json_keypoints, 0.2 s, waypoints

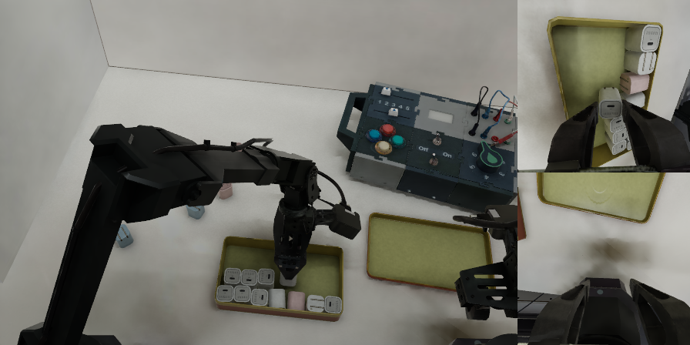R 105 -297 143, 0 0 -100, 1 -100 0, 52. L 218 -6 45, -38 4 -92, -92 10 39, 29. Camera -110 44 820, 57 0 -82, 0 -100 0
{"right": {"points": [105.9, -296.7, 262.6, 105.1, -261.1, 142.4, 105.8, -333.3, 142.7]}, "left": {"points": [263.8, -10.6, 155.2, 195.1, -3.4, 54.0, 240.2, -8.5, 35.0]}}

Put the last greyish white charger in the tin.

{"right": {"points": [105.6, -296.7, 263.1, 105.0, -260.6, 143.1, 106.4, -332.5, 143.0]}, "left": {"points": [261.9, -6.4, 151.5, 187.0, 1.9, 53.4, 241.7, -4.6, 29.5]}}
